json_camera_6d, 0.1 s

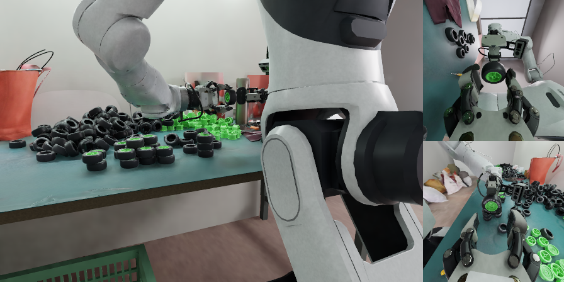R 102 -149 948, -91 9 -40, -41 -21 89, 63. L 56 -142 923, 91 -9 40, 0 -98 -22, 52. Camera 248, 0 -97 -23
{"right": {"position": [0.102, -0.149, 0.948], "rotation": [0.000, -0.973, -0.230, -0.413, -0.210, 0.886], "gripper": 0.063}, "left": {"position": [0.056, -0.142, 0.923], "rotation": [-0.413, -0.203, 0.888, 0.003, -0.975, -0.221], "gripper": 0.052}}

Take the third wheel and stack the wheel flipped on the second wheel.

{"right": {"position": [0.099, -0.149, 0.945], "rotation": [0.002, -0.974, -0.228, -0.417, -0.208, 0.885], "gripper": 0.063}, "left": {"position": [0.056, -0.142, 0.923], "rotation": [-0.414, -0.205, 0.887, 0.002, -0.974, -0.224], "gripper": 0.035}}
